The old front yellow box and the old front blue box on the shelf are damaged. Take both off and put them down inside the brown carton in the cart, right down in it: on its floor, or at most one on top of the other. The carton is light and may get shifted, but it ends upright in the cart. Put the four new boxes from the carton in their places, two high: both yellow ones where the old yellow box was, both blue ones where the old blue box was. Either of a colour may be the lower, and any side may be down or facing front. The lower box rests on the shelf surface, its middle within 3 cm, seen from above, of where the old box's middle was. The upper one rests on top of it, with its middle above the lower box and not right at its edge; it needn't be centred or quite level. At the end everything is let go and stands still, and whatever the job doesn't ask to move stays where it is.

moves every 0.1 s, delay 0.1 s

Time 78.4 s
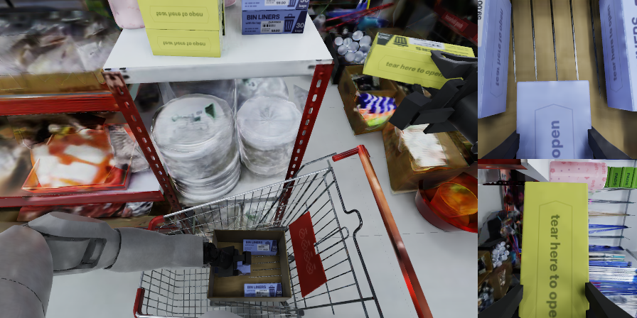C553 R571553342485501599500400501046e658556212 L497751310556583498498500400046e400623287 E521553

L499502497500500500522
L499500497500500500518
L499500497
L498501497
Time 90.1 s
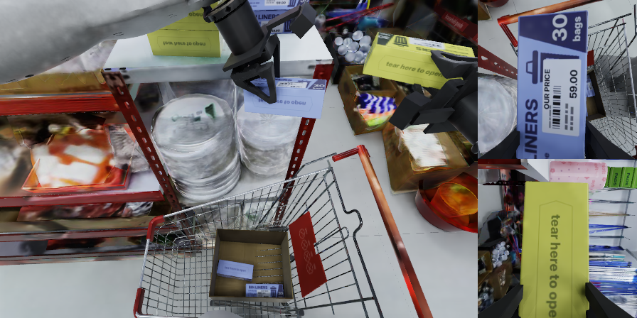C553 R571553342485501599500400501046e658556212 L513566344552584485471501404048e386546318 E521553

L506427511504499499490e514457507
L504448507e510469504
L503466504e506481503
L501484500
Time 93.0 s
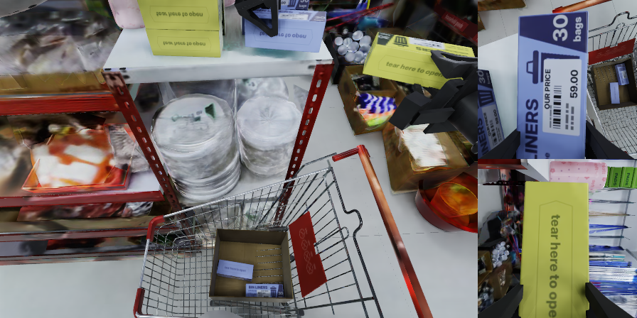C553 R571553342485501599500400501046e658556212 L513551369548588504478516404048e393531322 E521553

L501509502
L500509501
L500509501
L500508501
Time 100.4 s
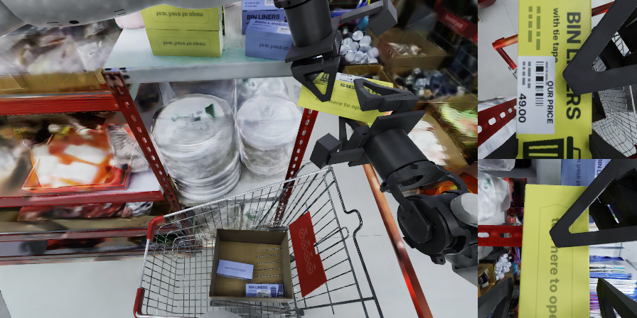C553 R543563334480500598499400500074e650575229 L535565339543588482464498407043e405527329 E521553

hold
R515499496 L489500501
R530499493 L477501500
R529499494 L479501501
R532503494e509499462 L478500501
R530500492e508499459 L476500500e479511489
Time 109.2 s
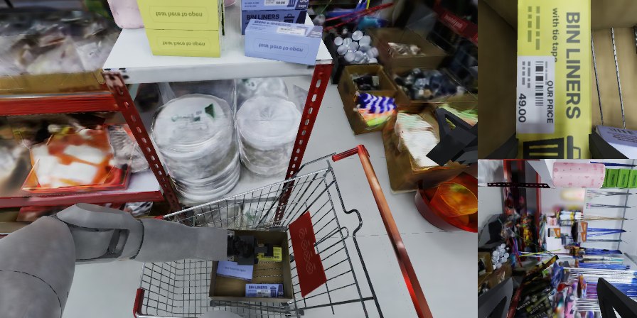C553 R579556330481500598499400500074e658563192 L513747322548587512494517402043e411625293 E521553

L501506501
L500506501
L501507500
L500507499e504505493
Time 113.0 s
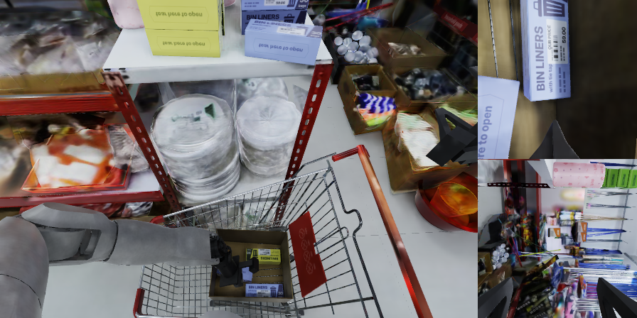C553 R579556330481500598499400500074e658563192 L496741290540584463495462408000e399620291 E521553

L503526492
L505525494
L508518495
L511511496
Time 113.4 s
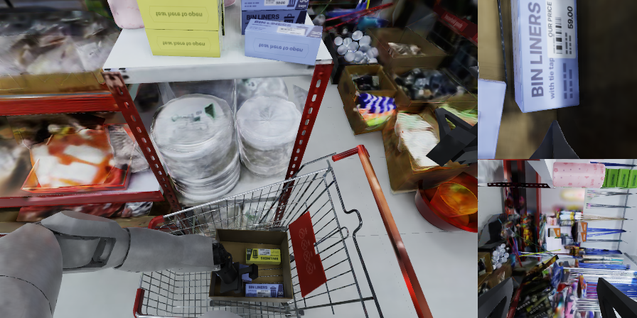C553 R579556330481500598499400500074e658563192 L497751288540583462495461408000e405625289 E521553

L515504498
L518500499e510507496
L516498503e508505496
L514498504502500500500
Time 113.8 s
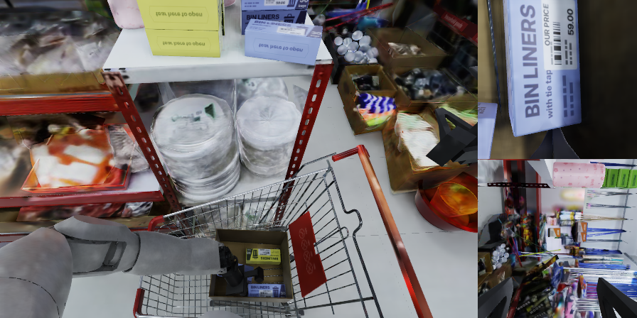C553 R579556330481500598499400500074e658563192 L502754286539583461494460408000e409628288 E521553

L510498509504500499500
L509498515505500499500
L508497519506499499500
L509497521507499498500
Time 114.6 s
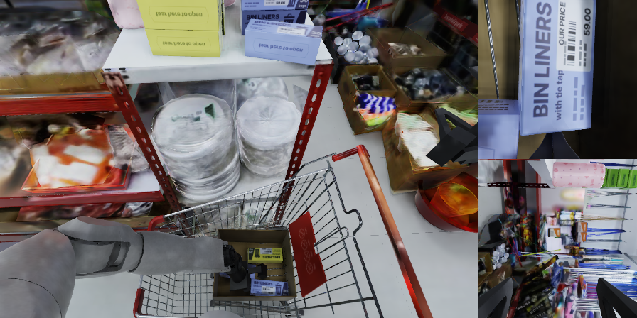C553 R579556330481500598499400500074e658563192 L504755292539587470495469405000e410629288 E521553

L494475511502500499514
L493467510502500499508
L498461508501500499515
L500462507501500500509
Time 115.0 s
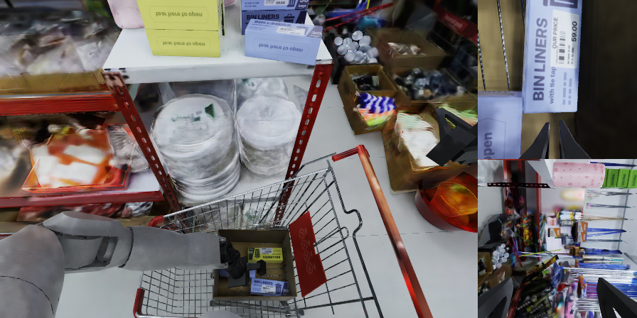C553 R579556330481500598499400500074e658563192 L503746294540587471493471404009e405625289 E521553

L510475502500504500526
L519488498500507500521
L517495500500505500512
L517498496499505500520
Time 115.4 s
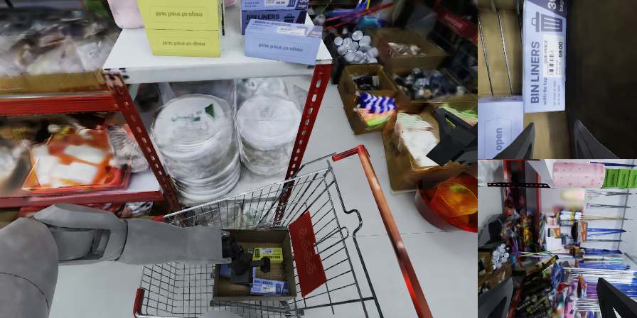C553 R579556330481500598499400500074e658563192 L507738293539587469489471405035e404622292 E521553

L513501496499505500519
L512502499500505500511
L511498501501503500500
L509498502501503500519
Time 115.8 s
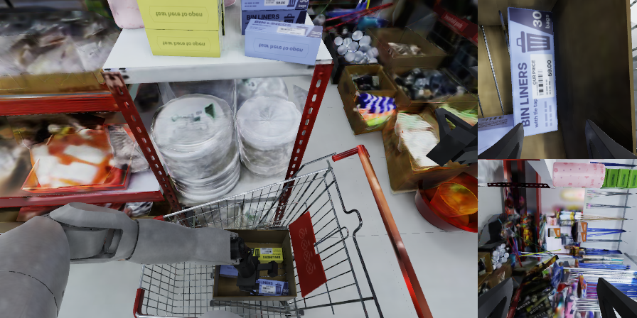C553 R579556330481500598499400500074e658563192 L512738291537586465483469406053e409624293 E521553

L507499501500503500519
L506500501500503500511
L507500498500503500500
L508499496500503500500
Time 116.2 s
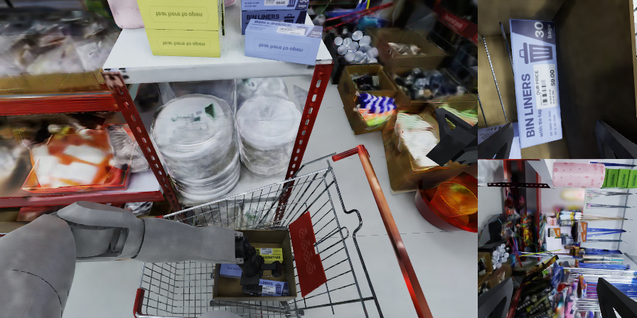C553 R579556330481500598499400500074e658563192 L514739291536586464481469407071e412624294 E521553

L508499495499503501500
L506499497
L504498498e503503497
L501498499e500502496
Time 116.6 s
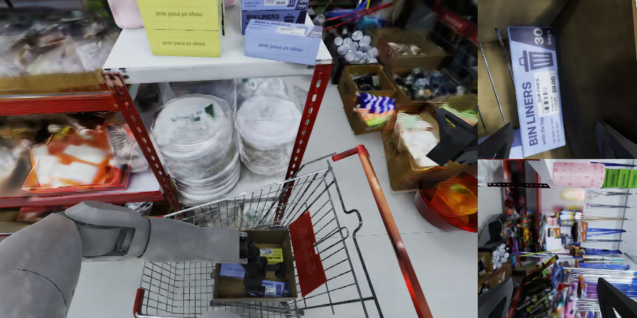C553 R579556330481500598499400500074e658563192 L517739291534586463478469407071e414625295 E521553

hold
hold
hold
hold
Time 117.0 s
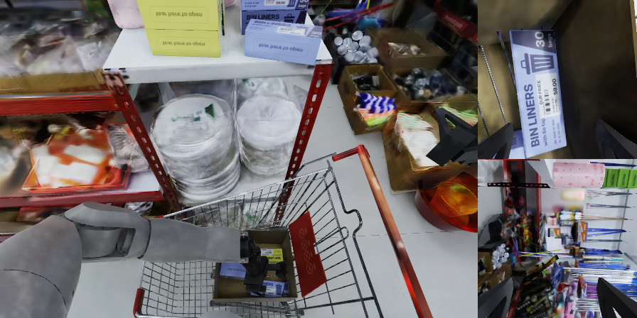C553 R579556330481500598499400500074e658563192 L517739291534586463478469408071e415626294 E521553

hold
L508504501500495500500
L516510500499490500500
L516515497499491499500
L510517494499495500500
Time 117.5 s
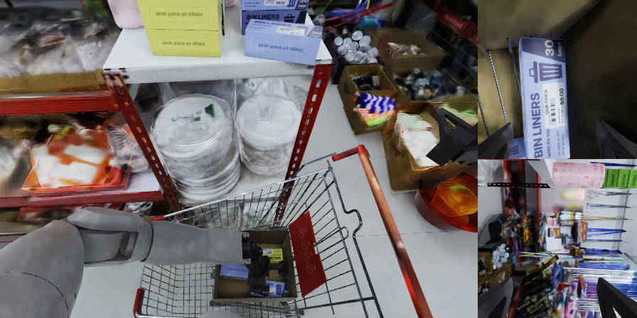C553 R579556330481500598499400500074e658563192 L521741291537586465485469406071e416628292 E521553

L504518497499497500500
L501518499
L501518500
L501517500
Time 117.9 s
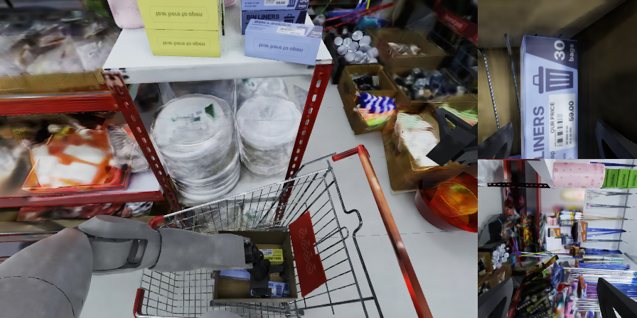C553 R579556330481500598499400500074e658563192 L522748291538586466489468406071e421632289 E521553

L502514499
L501512498
L500507498500500500460
L500502499500500500460
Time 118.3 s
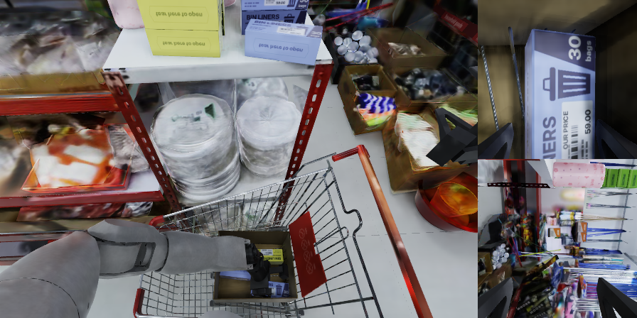C553 R579556330481500598499400500074e658563192 L523754291539586466489468406065e424634288 E521553

L500500501501500500470
L499500501501500500478
L500500501501500500478
L499500502501500500478
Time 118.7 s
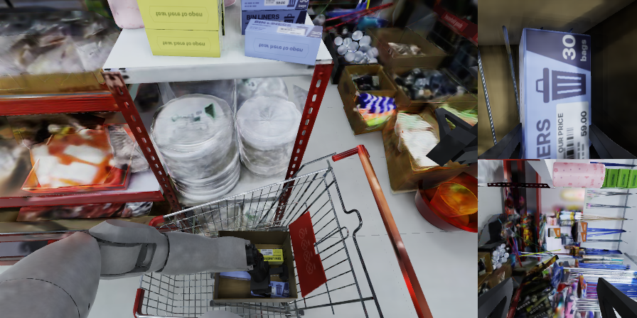C553 R579556330481500598499400500074e658563192 L523754290538586466489467406052e424634288 E521553

L499496502
L499492501
L499481501
L500471500
L501454501
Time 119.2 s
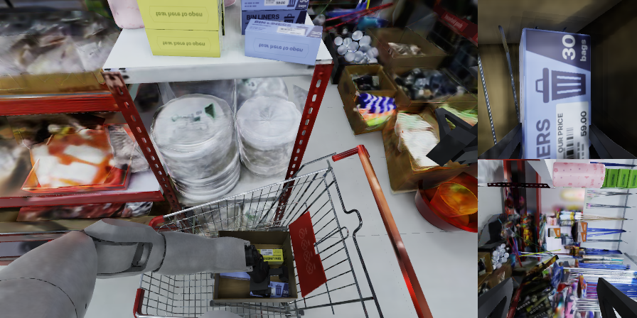C553 R579556330481500598499400500074e658563192 L522751289538587467489469406051e421632289 E521553

L502441503
L501435513501499497490
L499437522504499496490
L493442530506499497490e471467520
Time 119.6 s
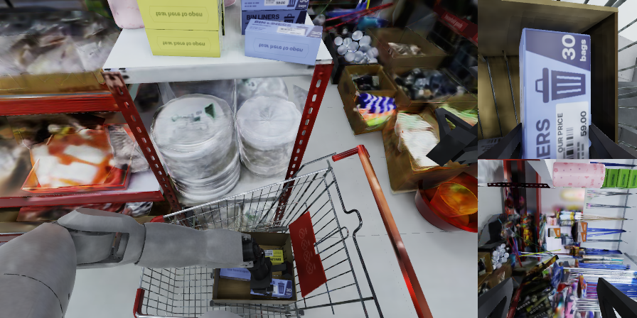C553 R579556330481500598499400500074e658563192 L522731290539586468488470405051e411625292 E521553

L490445534507499497490e472465520
L492443537507500496490
L493442536507500495490
L494441531506501495490
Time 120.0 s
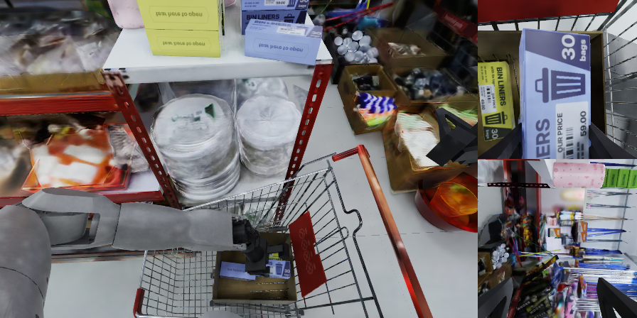C553 R579556330481500598499400500074e658563192 L518710301543587476488479403051e400614298 E521553

L494441527505502496490
L495439525503502497490
L497437525503502497490e484464515
L498436524503503496490e485462515
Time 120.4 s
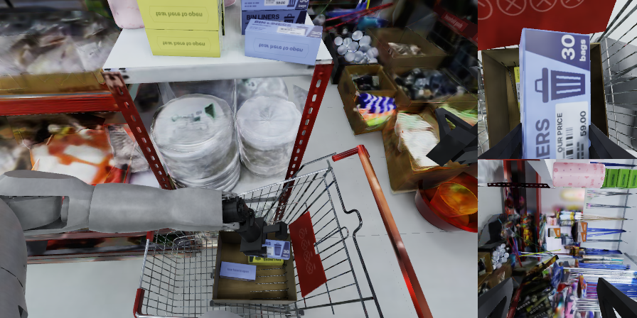C553 R579556330481500598499400500074e658563192 L516689311546587480485486402051e392603302 E521553

L498434524504503496490
L496436523503503496490
L496437522503503496490
L496438522503503497490
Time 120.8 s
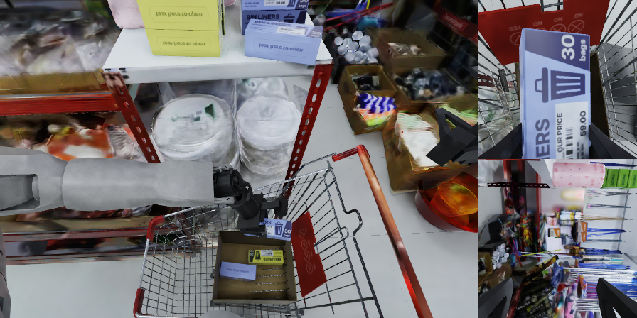C553 R579556330481500598499400500074e658563192 L515667319549585482480491402051e387591306 E521553

L497436521503503497490e490465509
L499435520503503497490e491465509
L499432521503503497490
L499430520503503497490
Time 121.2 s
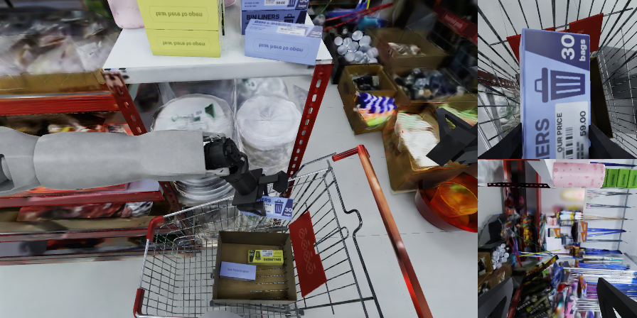C553 R579556330481500598499400500074e658563192 L513645326551584482476494403051e383580308 E521553

L500432520503502497490
L500435516502502497490
L500436513502502498490
L501435513e500470508
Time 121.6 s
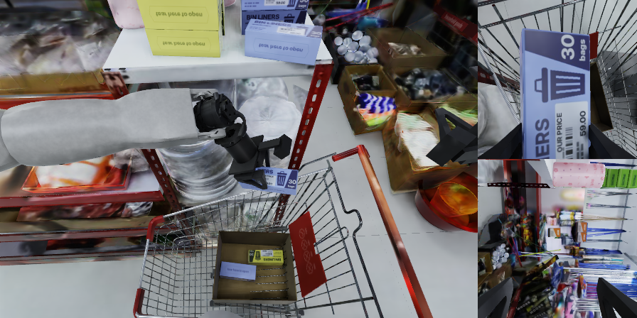C553 R579556330481500598499400500074e658563192 L513621332553583483473498404051e381571310 E521553

L503434513502501499490e502469509
L503429512e503468510
L503422513502501499490e505467511
L505418514503501499490e507466512
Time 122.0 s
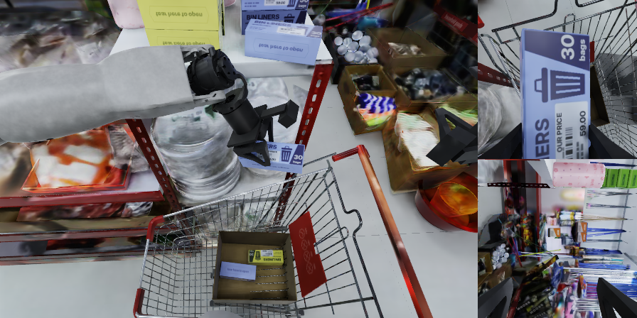C553 R579556330481500598499400500074e658563192 L513602336553583483472499404051e382562313 E521553

L505419514503500499490e509466512
L506420511e511465513
L506420510502500499490e512463512
L505420510e513461512
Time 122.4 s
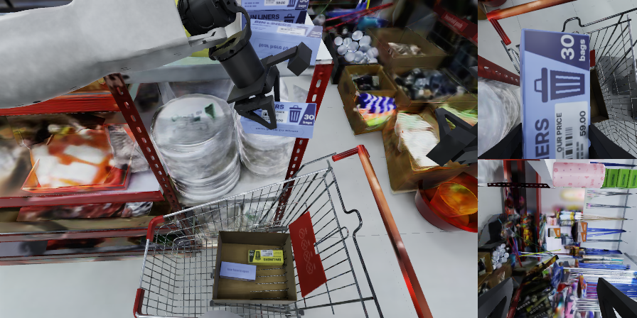C553 R579556330481500598499400500074e658563192 L514578340553583486472501404051e384552317 E521553

L505419510502501500490e515459511
L505417510e515452509
L506415510503500500490e515445507
L505411510e516438503
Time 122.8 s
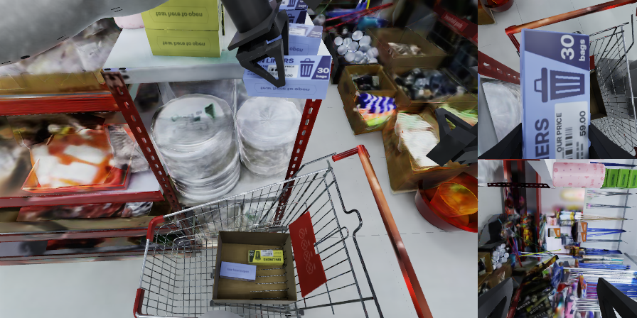C553 R579556330481500598499400500074e658563192 L515558344553584487472502404051e388541320 E521553

L504427506e512447501
L504418508502500500490e515443500
L503433505e512455499
L502449503e509467499
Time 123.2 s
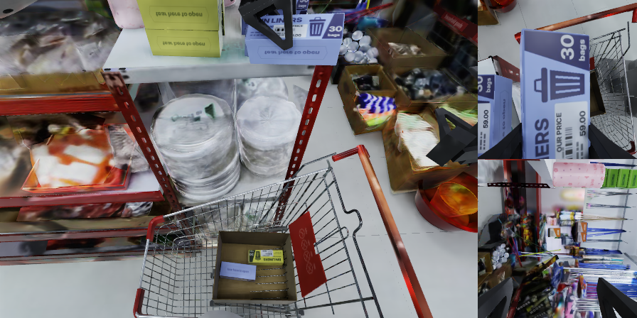C553 R579556330481500598499400500074e658563192 L516543346552585487472502404051e391530321 E521553

L502466500e505479499
L501484497
L500496496
L500499497
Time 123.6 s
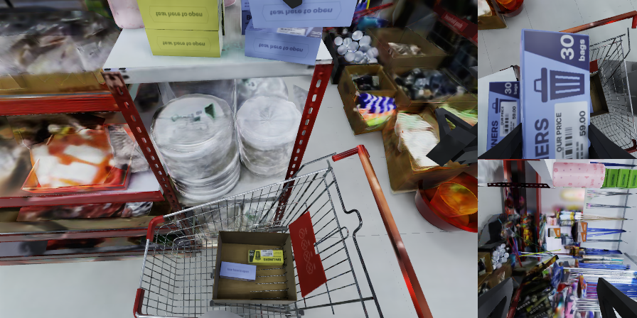C553 R579556330481500598499400500074e658563192 L517531347553584490472506404050e393523320 E521553

L500497497
L500497497
L500497498
L500497499
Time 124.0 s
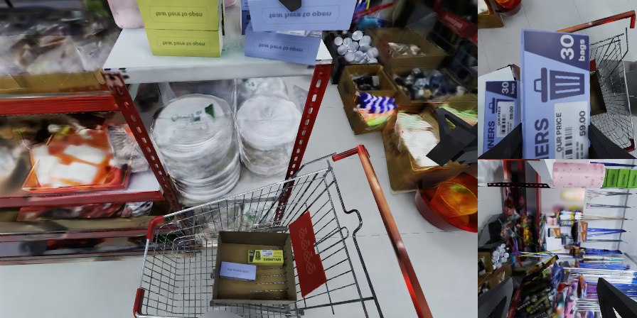C553 R579556330481500598499400500074e658563192 L517532347552585489472504404050e393523321 E521553

L500497499
L500498499
L500498500
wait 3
L499501515498499503490
L499504529495498506490
L501505529496498505490
L501502527496499504490
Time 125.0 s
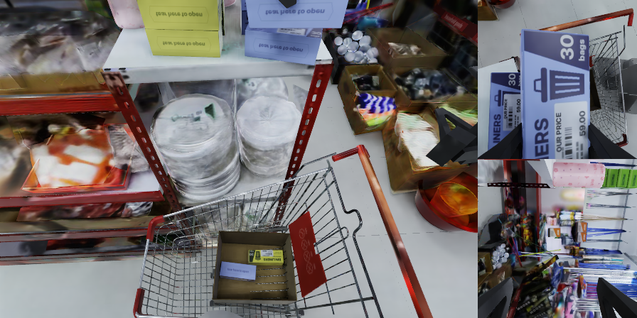C553 R579556330481500598499400500074e658563192 L516534354548586485474498403050e396522322 E521553

L500500525495499505490
L501499527497498504490
L501504521497499503490
L501507514497500503490
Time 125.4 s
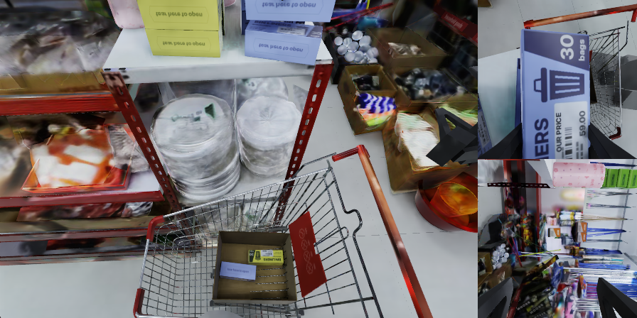C553 R579556330481500598499400500074e658563192 L516535363544588480476490403050e402519325 E521553

L500509513498499503490
L500507510
L500507504
L500507502
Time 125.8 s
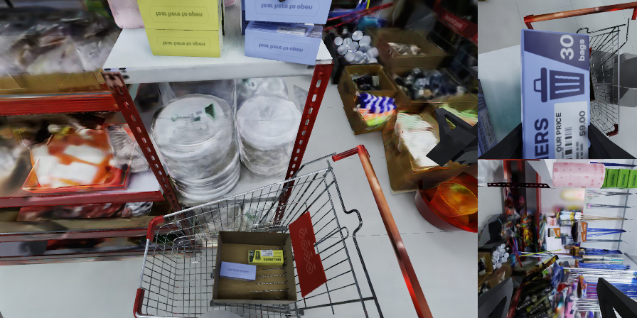C553 R579556330481500598499400500074e658563192 L515538367542588478477487403050e404518326 E521553

L501508501
L501509501
L500508500
L500507499
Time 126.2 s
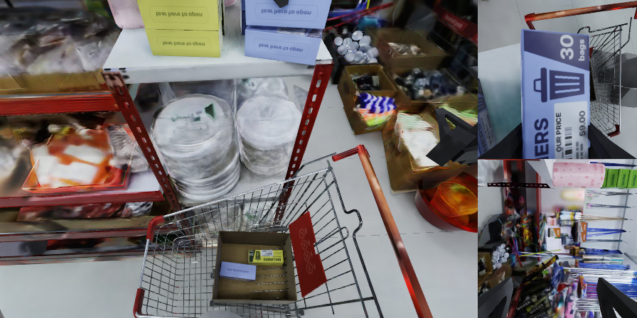C553 R579556330481500598499400500074e658563192 L516540368541588478478487403050e404520326 E521553

L500506500
L500503500499500500520
L500501500500500500520
L500501500500500501517
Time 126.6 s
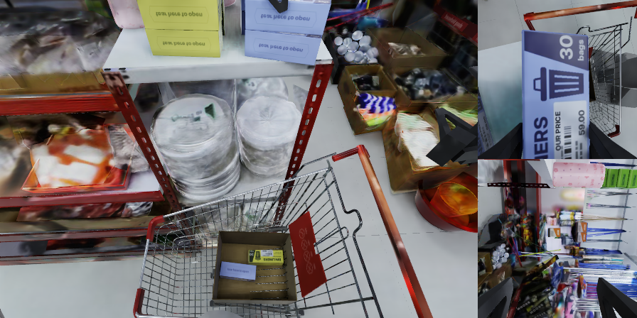C553 R579556330481500598499400500074e658563192 L516542368541588478478486403059e404520326 E521553

hold
hold
hold
hold
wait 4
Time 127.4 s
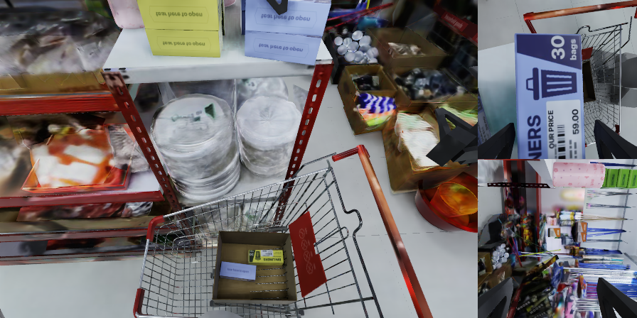C553 R579556330481500598499400500074e658563192 L516542368541588478478486403068e404520326 E521553

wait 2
L500484500
L500469500
L501459493503500498500
L502456485505500496500
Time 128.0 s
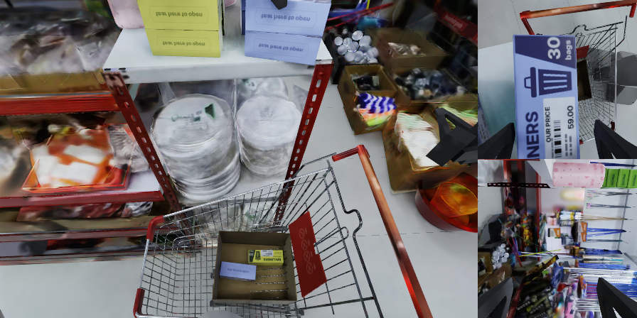C553 R579556330481500598499400500074e658563192 L516538368540589477477485404068e405518326 E521553

L501471473507500494500
L499486468508500493500
L497495467507500494500
L496501481504499497500
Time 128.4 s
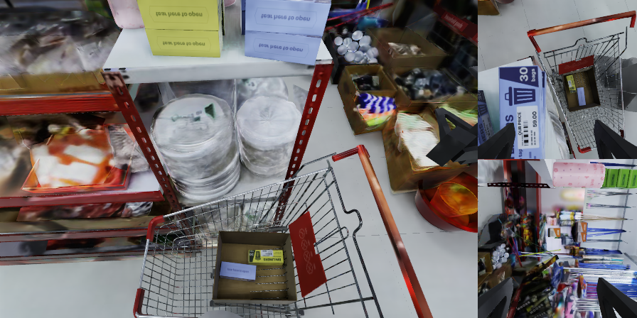C553 R579556330481500598499400500074e658563192 L517526357547587486476498403068e400516323 E521553

L497499485503500498500
L499492484504500497500
L499491482504500497500
L498492486504500497500
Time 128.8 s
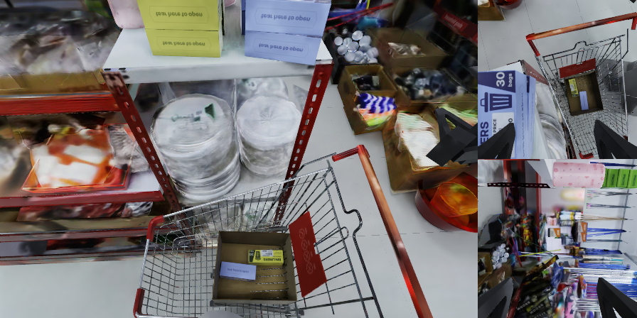C553 R579556330481500598499400500074e658563192 L517528350550586489476502403068e395515319 E521553

L499494490503500498500
L499497491502500498500
L499496492502500498500
L499495492502500498500
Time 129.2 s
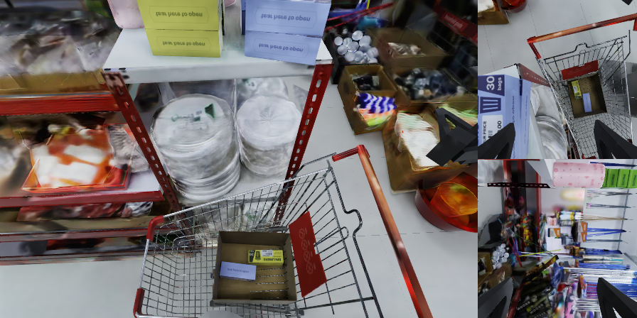C553 R579556330481500598499400500074e658563192 L517528347552585492476506403068e392514317 E521553

L499495493502499498500
L499495493
L499496495
L499496499
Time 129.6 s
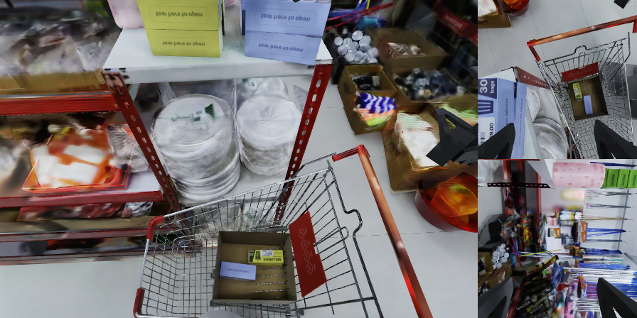C553 R579556330481500598499400500074e658563192 L517527344553584494476508403068e390513315 E521553

L499497500
L500498501
hold
L500498500
L499498500
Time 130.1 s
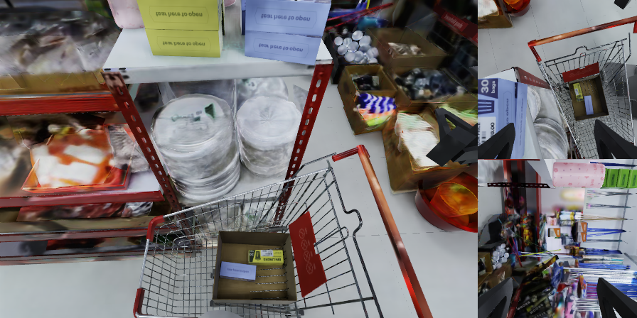C553 R579556330481500598499400500074e658563192 L516527344554584494477509403068e390513315 E521553

hold
hold
hold
hold
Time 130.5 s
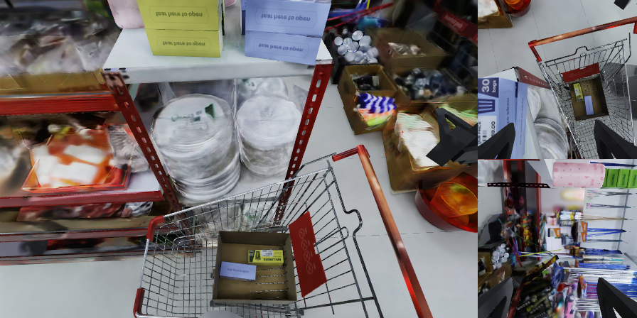C553 R579556330481500598499400500074e658563192 L516526344554584495477509403068e390513315 E521553

hold
hold
hold
hold
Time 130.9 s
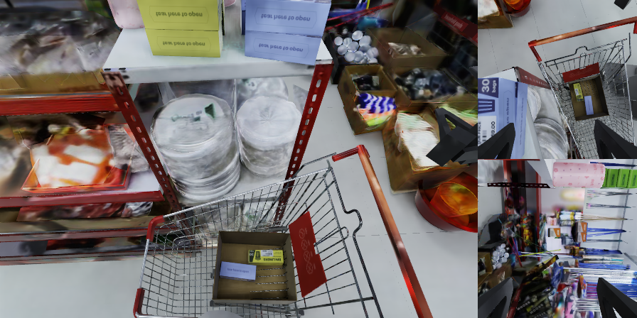C553 R579556330481500598499400500074e658563192 L516526344554584495477509403068e390513315 E521553

hold
hold
hold
hold
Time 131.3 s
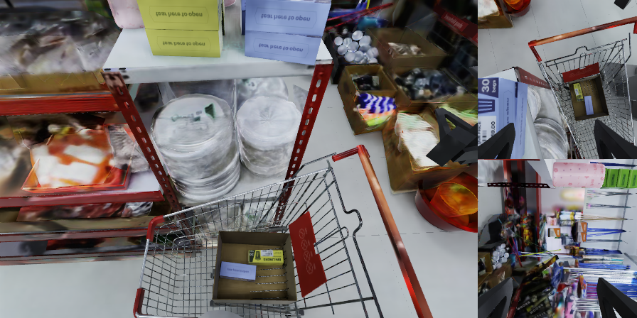C553 R579556330481500598499400500074e658563192 L516526344554584495477509403068e390513315 E521553

done
